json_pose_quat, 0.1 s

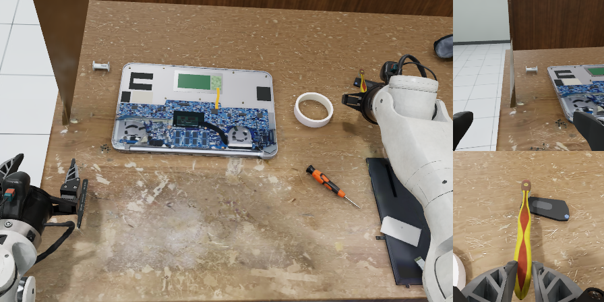R 645 -422 54, 65 -11 -75, -17 -99 0, 14. L 458 207 121, 95 -13 -28, -14 -99 -2, 82. Camera 5 2 850, 55 -12 -83, -7 -99 10
{"right": {"position": [0.645, -0.422, 0.054], "rotation": [0.030, 0.931, -0.079, 0.354], "gripper": 0.014}, "left": {"position": [0.458, 0.207, 0.121], "rotation": [0.033, 0.797, -0.060, 0.601], "gripper": 0.082}}

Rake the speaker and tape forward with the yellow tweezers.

{"right": {"position": [0.655, -0.435, 0.049], "rotation": [0.032, 0.931, -0.082, 0.353], "gripper": 0.000}}
